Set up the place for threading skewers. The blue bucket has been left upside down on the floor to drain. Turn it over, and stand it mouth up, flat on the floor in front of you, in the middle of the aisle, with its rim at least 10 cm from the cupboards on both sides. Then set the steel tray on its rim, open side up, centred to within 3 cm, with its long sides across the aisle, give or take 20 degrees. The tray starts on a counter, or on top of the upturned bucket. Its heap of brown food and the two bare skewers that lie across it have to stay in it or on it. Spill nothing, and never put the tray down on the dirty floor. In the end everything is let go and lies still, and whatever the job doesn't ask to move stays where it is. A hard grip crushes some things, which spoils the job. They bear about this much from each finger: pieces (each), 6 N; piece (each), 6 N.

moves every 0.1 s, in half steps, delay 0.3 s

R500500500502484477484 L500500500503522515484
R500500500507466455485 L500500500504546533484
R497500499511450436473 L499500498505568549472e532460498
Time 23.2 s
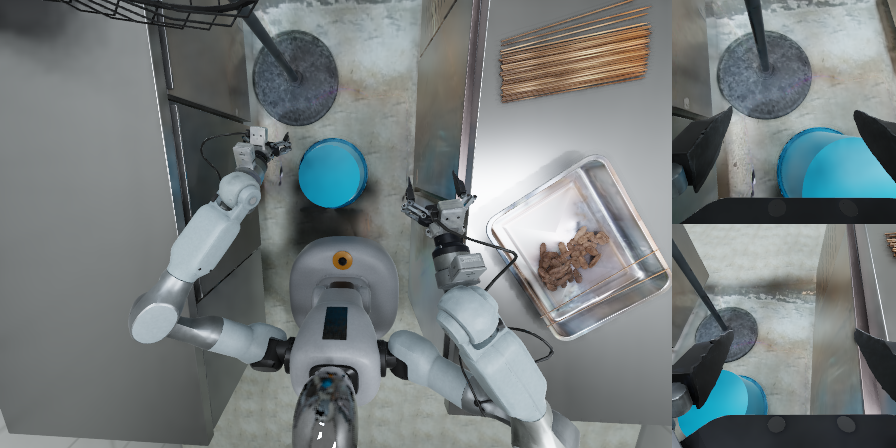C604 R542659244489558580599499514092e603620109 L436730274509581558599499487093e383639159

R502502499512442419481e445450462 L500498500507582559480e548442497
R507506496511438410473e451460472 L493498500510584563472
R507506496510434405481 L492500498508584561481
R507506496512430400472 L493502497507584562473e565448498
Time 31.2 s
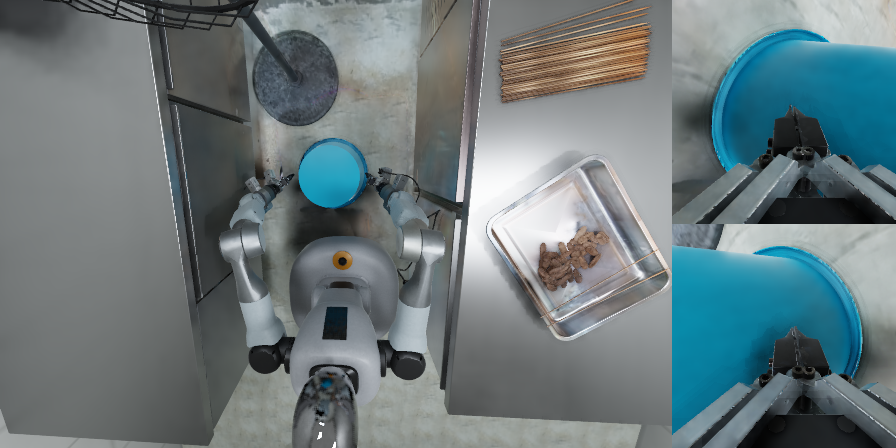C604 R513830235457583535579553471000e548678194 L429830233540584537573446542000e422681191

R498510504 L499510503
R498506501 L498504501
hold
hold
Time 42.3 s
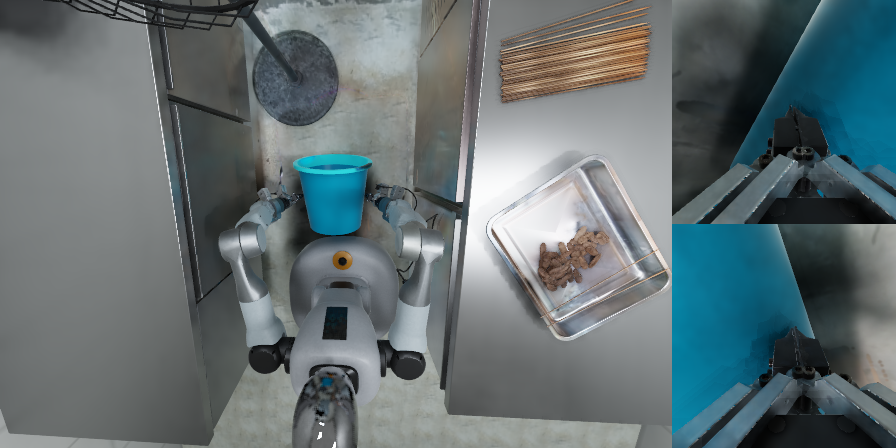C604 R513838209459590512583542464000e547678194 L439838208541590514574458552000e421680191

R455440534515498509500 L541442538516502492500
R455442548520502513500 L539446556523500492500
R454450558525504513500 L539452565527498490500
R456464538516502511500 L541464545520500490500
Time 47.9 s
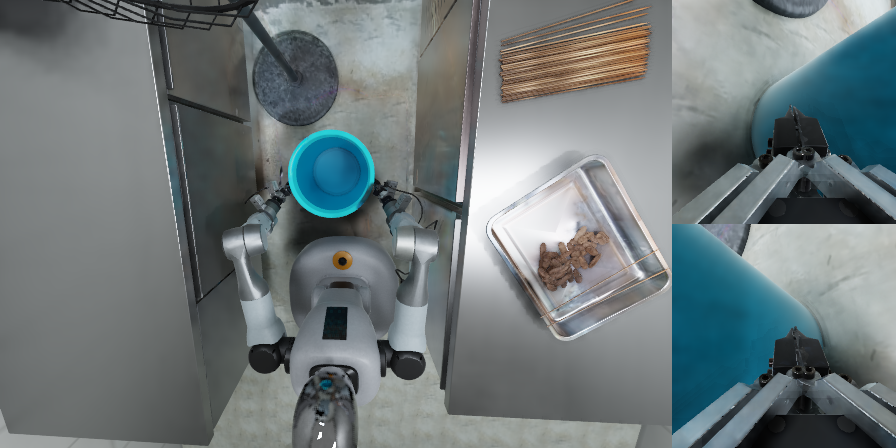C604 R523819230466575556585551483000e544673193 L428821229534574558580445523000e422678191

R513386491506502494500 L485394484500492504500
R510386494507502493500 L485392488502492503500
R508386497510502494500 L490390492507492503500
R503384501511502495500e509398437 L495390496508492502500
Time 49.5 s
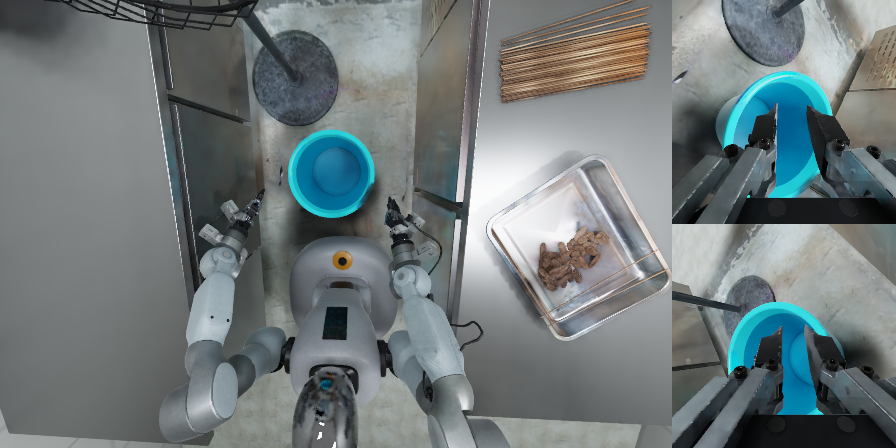C604 R533730218490574566567554449019e557598122 L422732223522576561563441551025e429600133

R505378478497530514511e521522384 L484384501495490492526
R506376480499530513508e521526403 L469386501497492495520e478500421
R505378478498532516511 L457390504499492498532e453504428
R506378477498532516508 L463392505501496497523
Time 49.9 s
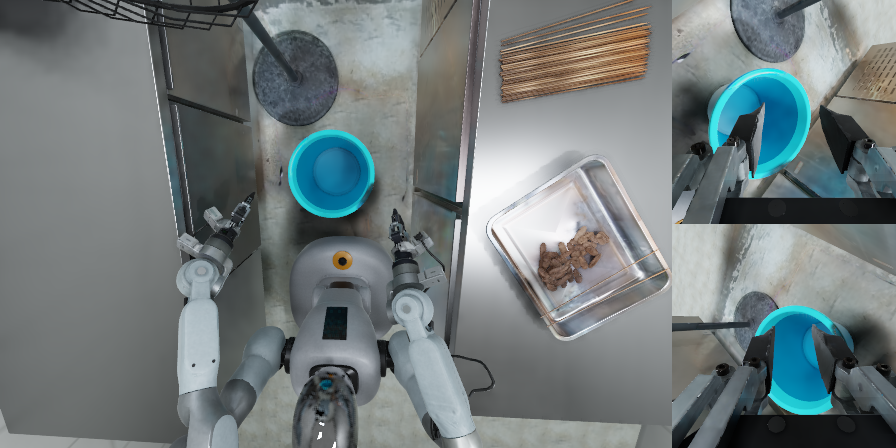C604 R535705210499578563544556430032e564600091 L420707221521580557551442563050e430595109

R511396481498528511512 L472424504502500499525
R514416484499524510508e509514470 L474454505503500501515e451510472
R514426481499522510505e518514479 L484472501500500500509e440512474
R504454488500512507500 L495480503
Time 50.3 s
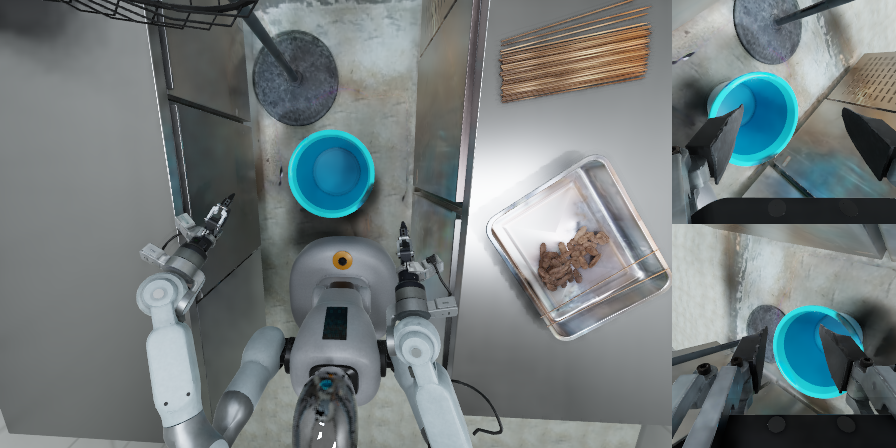C604 R537685204504580559524557421043e566604077 L413689221520580556548442565080e426596099

R513456487502514506508 L501490502
R524452475498522508507e507512481 Le451514484
R530440476499524510505e510512482 Le435520480
R533446474499522510508 L507500500
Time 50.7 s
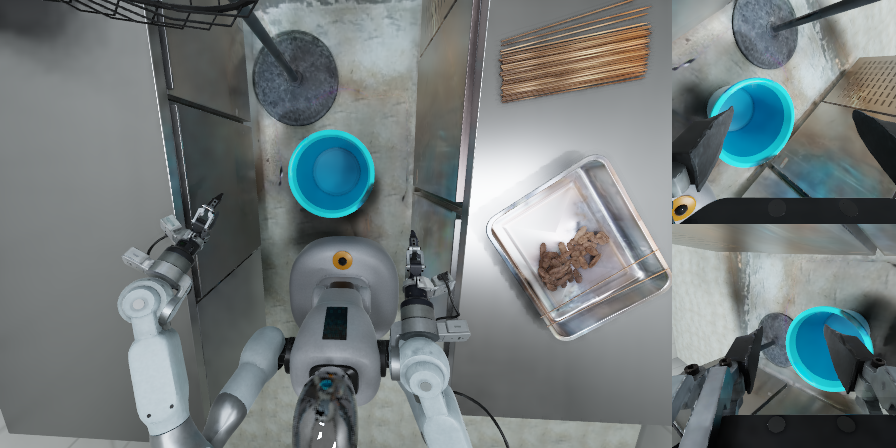C604 R540673200508582557508557418051e567606071 L409683221520580557548441565091e417598094

R543450470501524509507 L506500501
R542456473501524509505 Le442522487
R545462471501524509509 Le424530482
R553466468500524507508 L504496500
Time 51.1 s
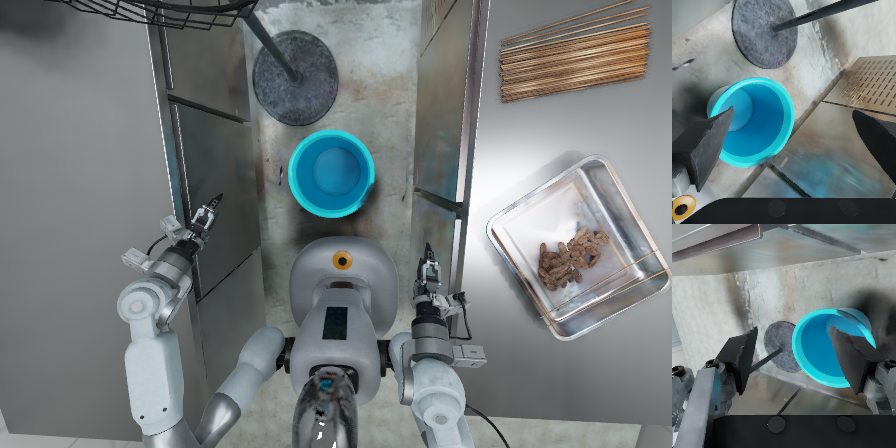C604 R547663195512583555492556417059e567608067 L410683221520580557549441565091e411600092

R558468468500526507505
R559474467503526508508 Le438530488
R562480467503524508507 Le428536487
R563482464502522506505 L506498501
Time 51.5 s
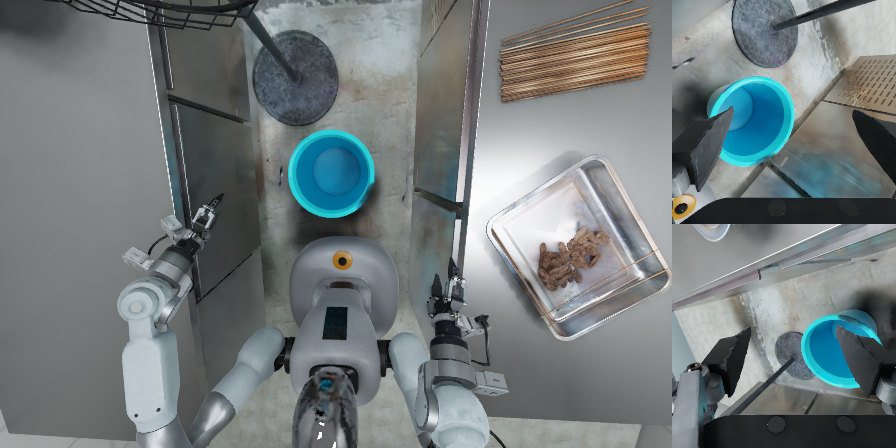C604 R558655187517584552473554421069e564611061 L410683221520580557548441565091e404603090

R543488477500516504500
R540488477500516504507e476504485 Le452528495
R554488470502520506507e469506482 Le444532494
R562482467502524506505
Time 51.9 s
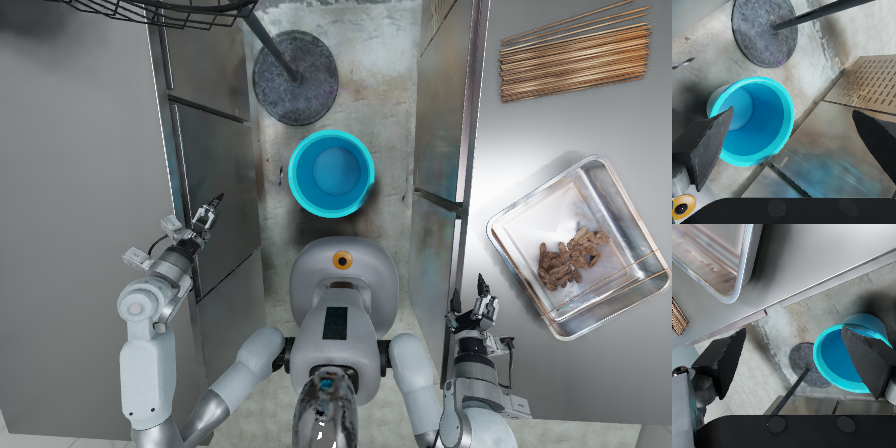C604 R570652181521584550459554426075e561614056 L410683221520580557548441565091e397606089

R540488477500516504500
R540488477502516503507
R550488470502518506507 Le461526499
R551486472502518506505 Le460526497
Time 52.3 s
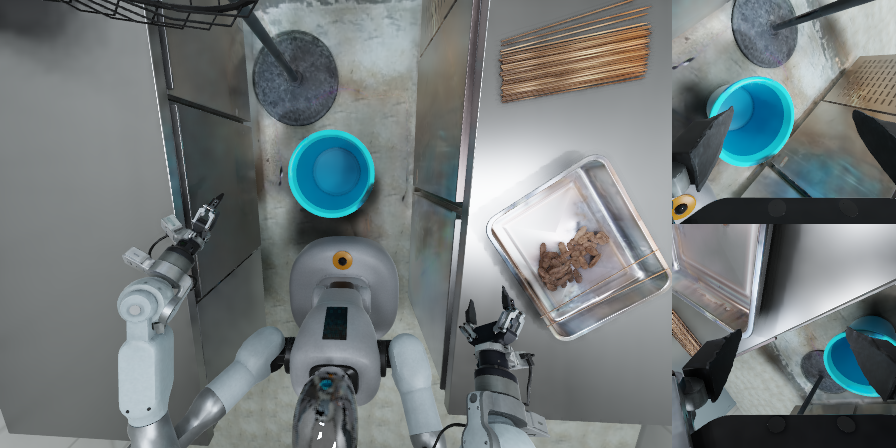C604 R580650176524585547448552433081e557615053 L410683221520580557548441565091e392609089

R543488477502516503500
R525492487501510502500
R518494488501508502500e483496499
R520496487499508503500e481496500 Le474520500
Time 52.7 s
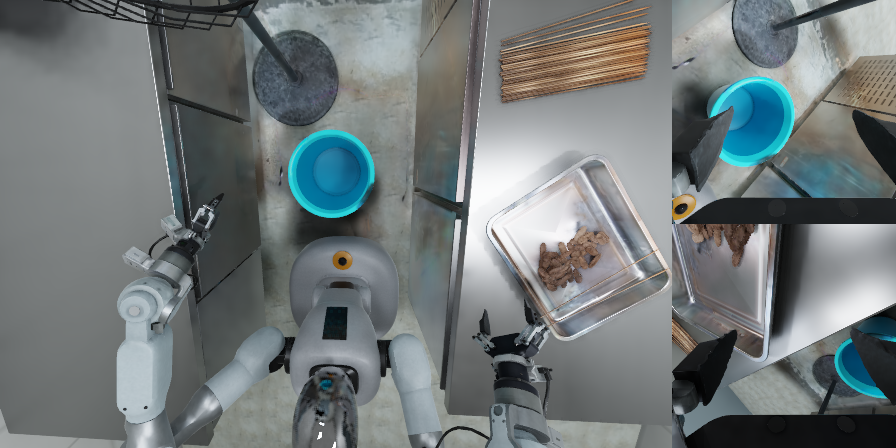C604 R590648170527585545439551440088e556615052 L410684221520580557548441565091e388611089

R518496488499508503500 Le471520500
R515496493499506503500
R513496494501506502500
R512496492
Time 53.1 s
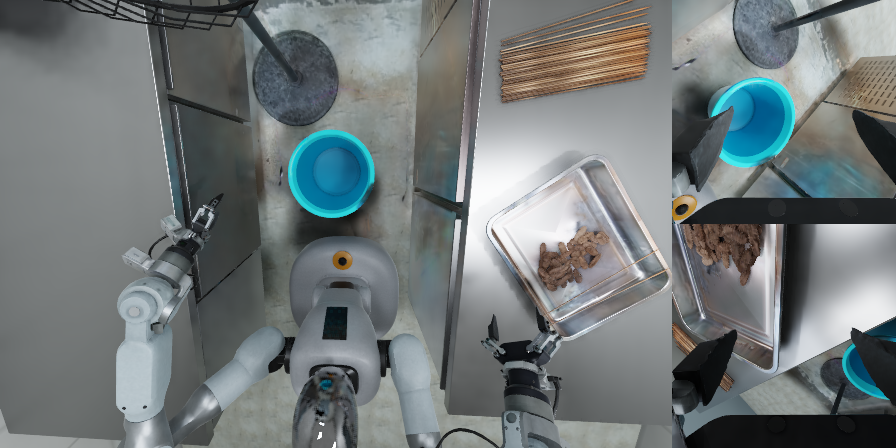C604 R593647168528585544435551443088e554615052 L410684221520580557548442565091e387613089

R513496491501504502500
R513496491501506502500 Le481514500
R508498495 Le479516501
R502498496
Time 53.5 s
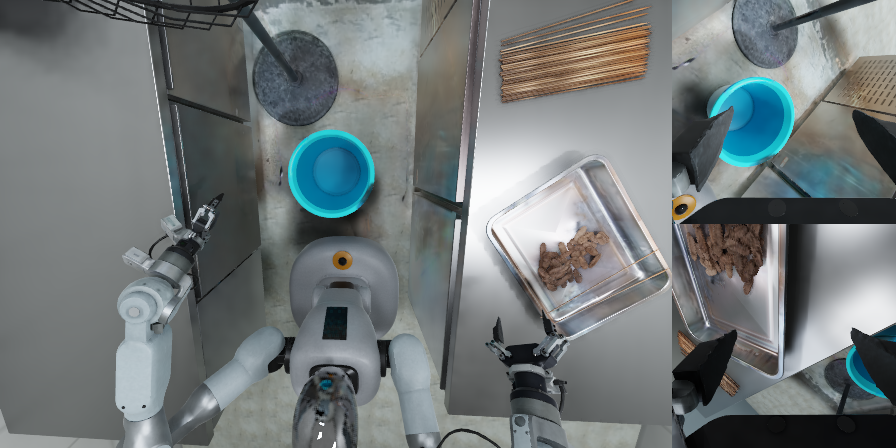C604 R596646167529585544433550446088e553615052 L410683221520580557548441565091e385613089

hold
hold
hold
hold
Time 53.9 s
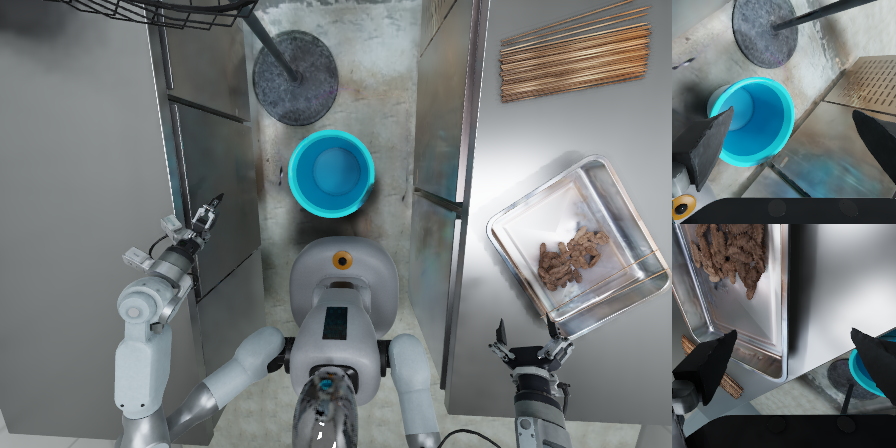C604 R598646166529585543431550447088e553615052 L410683221520580557548441565091e383615089

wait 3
R516522506500500500460
R532546513500500500460
R538564514498500501460
R536566515498498501479
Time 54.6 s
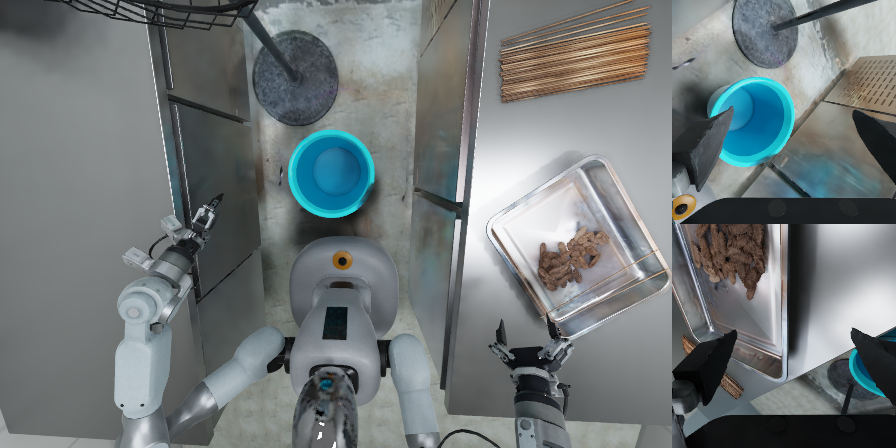C604 R599646166530585544432551448079e555616052 L410683221520580557548441565091e383615089

R533562514498498501491e519500507
R527562520e516494514
R523566525
R513560525
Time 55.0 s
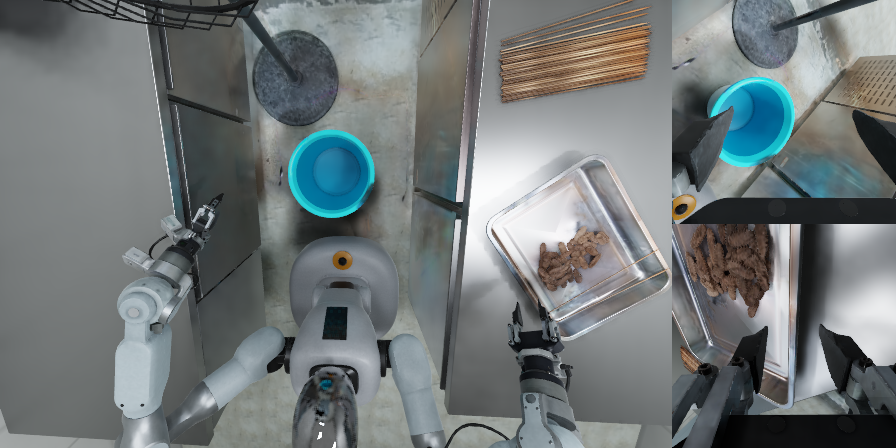C604 R607658170530585544432551448040e560617052 L410683221520580557548441565091e383615089

R507550519
R504534514
R501526509e499490513
R499514506498500501461e492490510
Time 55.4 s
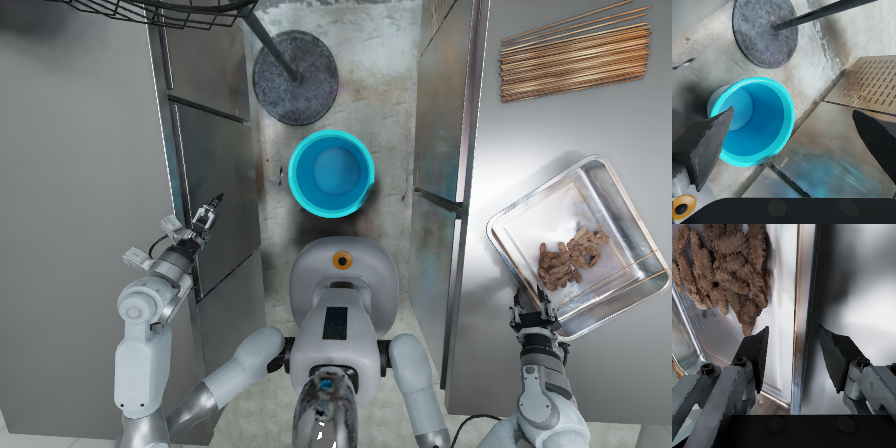C604 R612667174530585544432551448039e564616054 L410683221520580557548441565091e383615089

R498506501498500501461
R497502502498498501473
R499500503500500500489
R499500503500500500489
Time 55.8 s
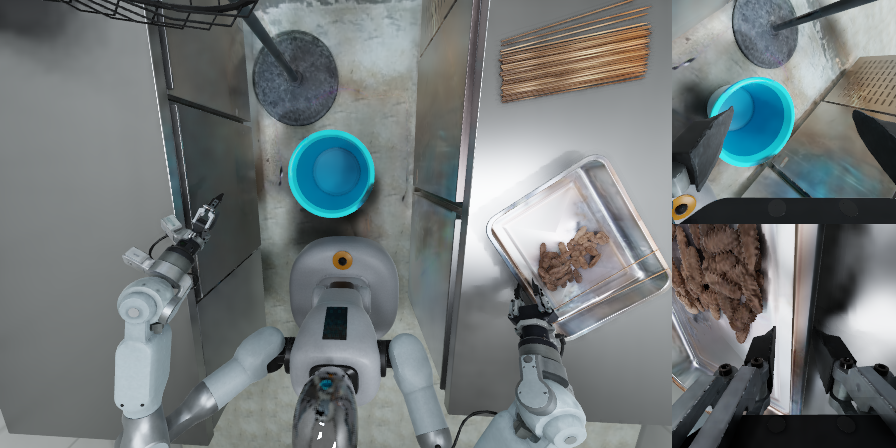C604 R612672175529586543431550447011e565615055 L410683221520580557548441565091e383615089

R499502503500500500489
R499496503
R498488501
R498474501
R501462502
R503450505
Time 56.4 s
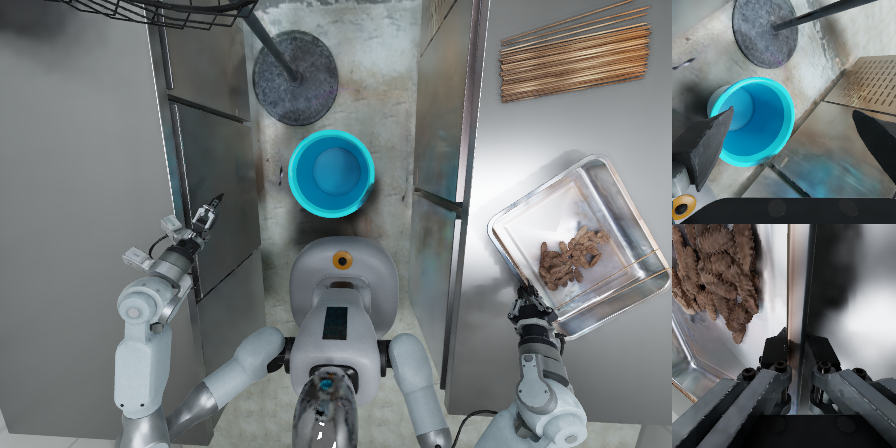C604 R612671175529586542431549447012e564614056 L410683221520580557548441565091e383615089

R508440505
R508456505
R508476505
R507488503
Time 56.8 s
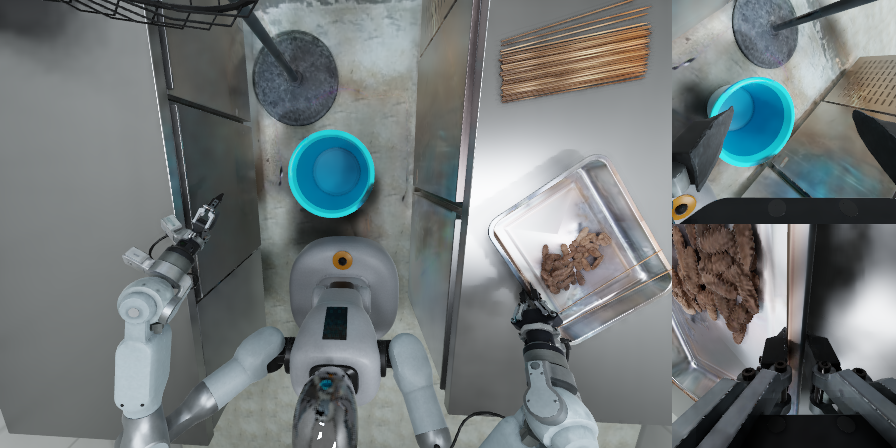C604 R611665175527587541431547446012e563613057 L410683221520580557548441565091e383615089

R504490502
R504492502
R504494502
R503496501
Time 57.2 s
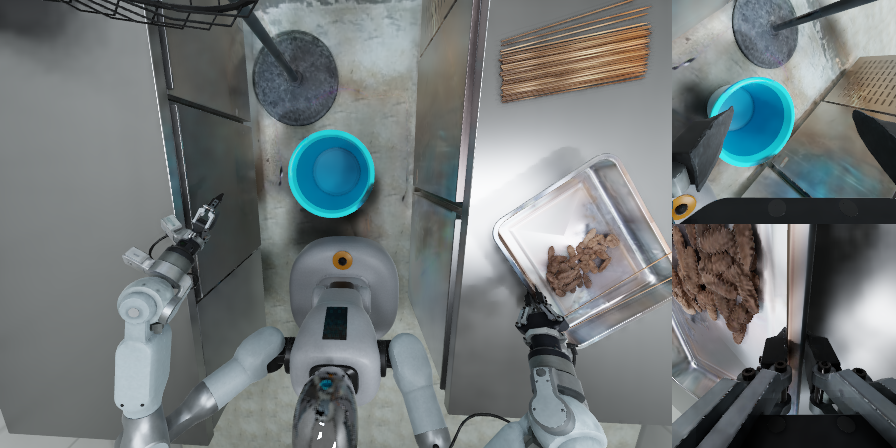C604 R612663175528586542431549446012e562613058 L410683221520580557548441565091e383615089

hold
hold
hold
R477498505500494500490
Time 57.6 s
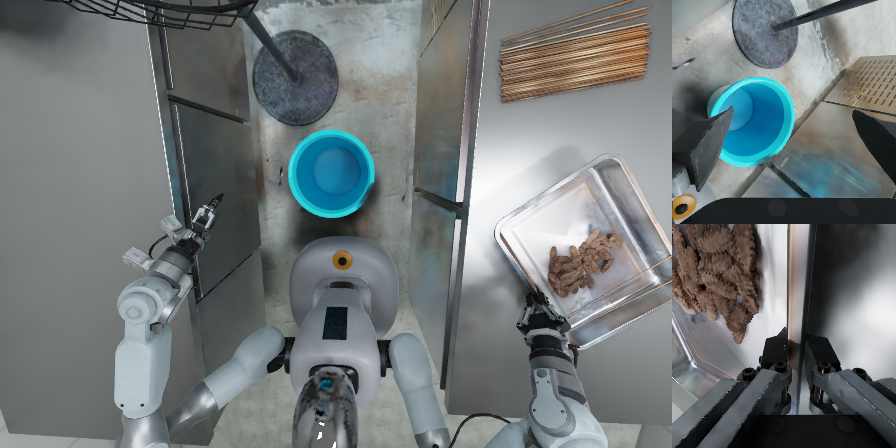C604 R612662175529586542431549447012e562613058 L410683221520580557548441565091e383615089

R452498510500490500490
R430502514500486500490
R425504513498486501490
R438504511498490501490
R438504511498490501490
R430504514500488500490
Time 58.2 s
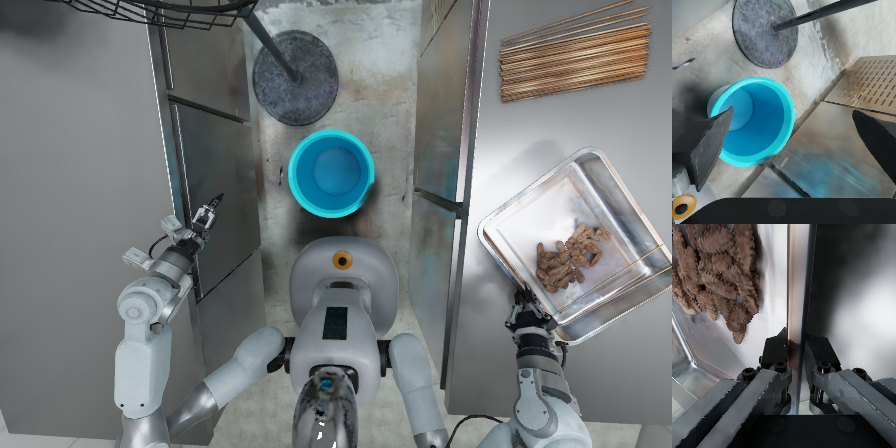C604 R600661178525585545436550442012e561613057 L410683221520580557548441565091e383615089

R425502517500486500490
R456502509498490501490
R456504509498490501490
R439504513498490501490
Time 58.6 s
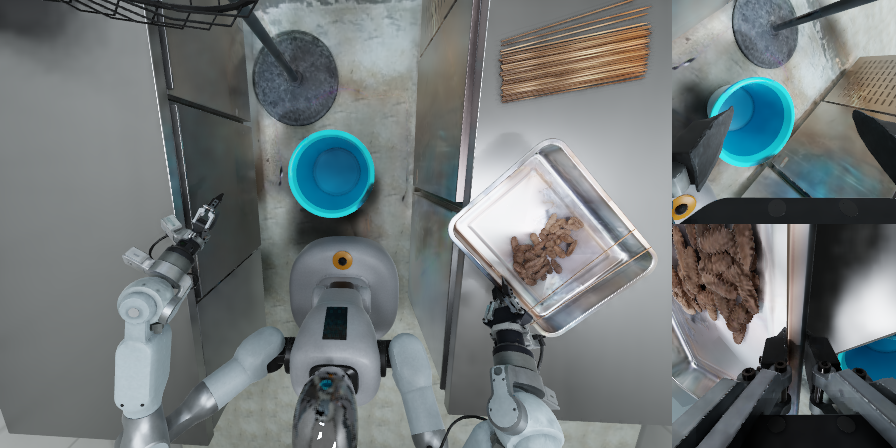C604 R587661181522585547441550437012e559613056 L410683221520580557548441565091e383615089

R423504517498486501490
R456504509500492500490
R457504511500492500490
R442504514498488501490
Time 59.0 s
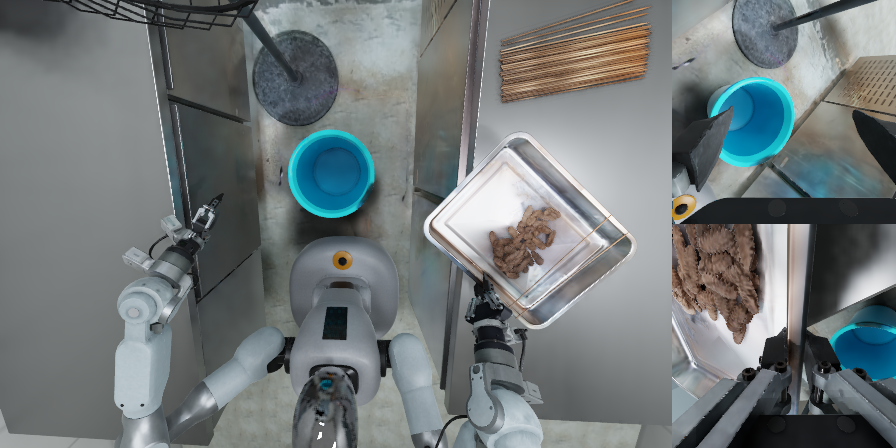C604 R576660184518586549446550432012e558612057 L410683221520580557548441565091e383615089

R425504517498484501490
R456504509497492499490
R457504511497492499490
R441502516498490501490e506490517
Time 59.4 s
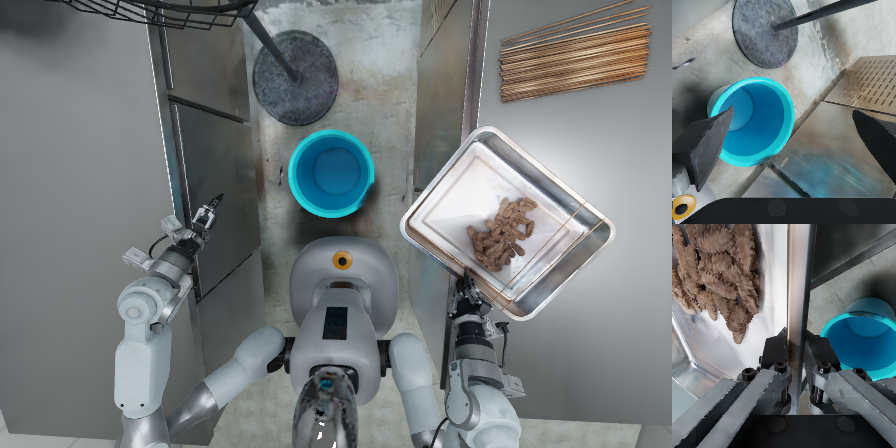C604 R564660187514585550451550428012e558611059 L410683221520580557548441565091e383615089

R426500519501486502490e506490520
R455500512501490502490
R458500513498492501490
R443500518498490501490
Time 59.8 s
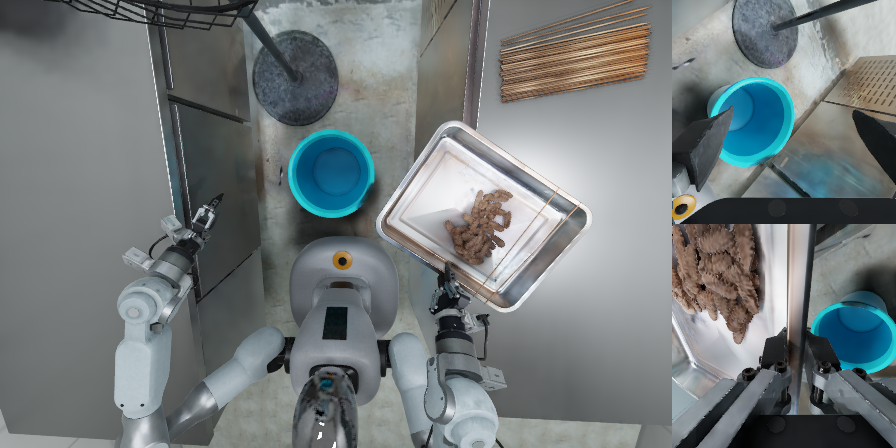C604 R553660190511585551457550425012e557609062 L410683221520580557548441565091e383615089

R428500520500486500490
R457500514500490500490
R457500514500490500490
R443498518499490503490
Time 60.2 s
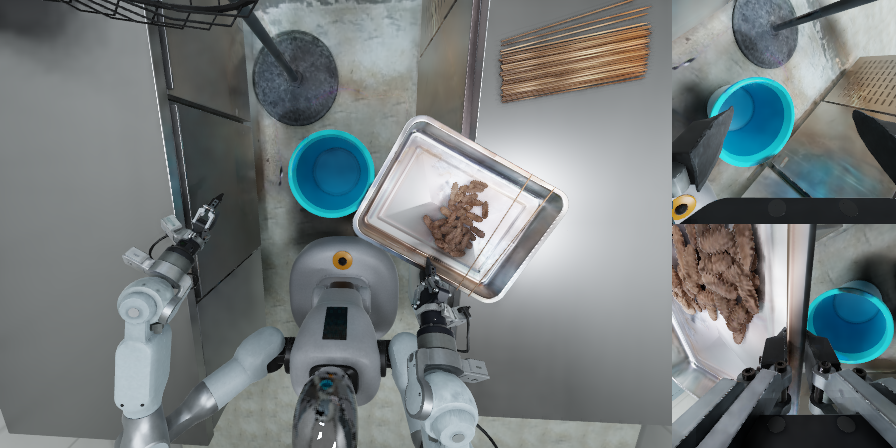C604 R542660193507586551462550422012e556607065 L410683221520580557548441565091e383615089

R428498520498486501490
R459498514500492500490
R458498515500492500490e510490527
R444500520499490503490e509486537
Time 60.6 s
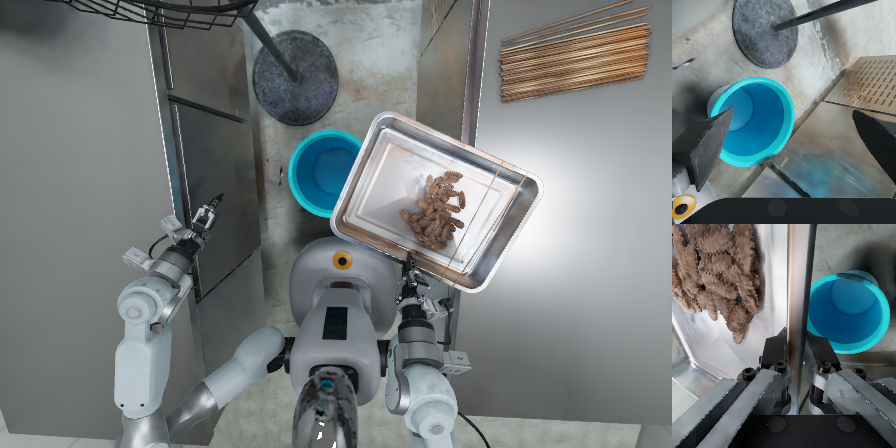C604 R531660196503586551469550419012e555604070 L410683221520580557548441565091e383615089

R427500523499484503490
R458498515500490500490
R459506514500492500490
R445514519499490503490
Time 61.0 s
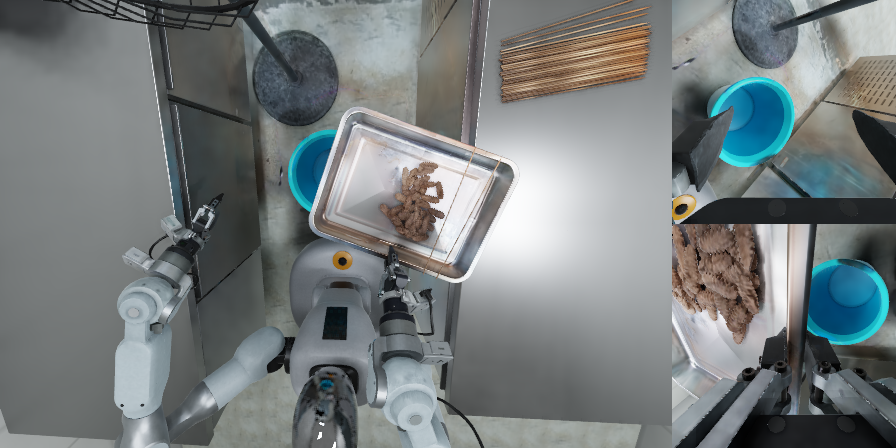C604 R520660200499586552475550417012e554602075 L410683221520580557548441565091e383615089

R432520520498486501490e501486547
R461512513498492501490e513492535
R466522510498492501490
R459538514501490502490
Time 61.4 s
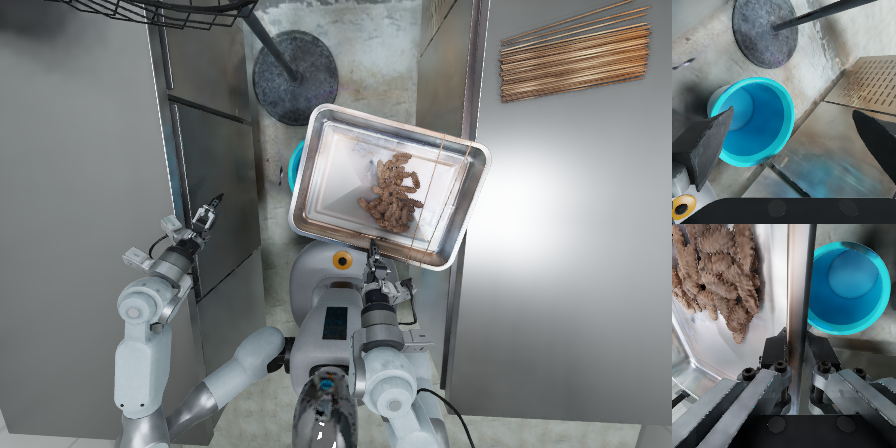C604 R509662204495585552482550415012e553599081 L410683221520580557548441565091e383615089

R448554512498486501490
R472538504496492500490e514494536
R481542503497494499490e520496535
R477554508498492501490
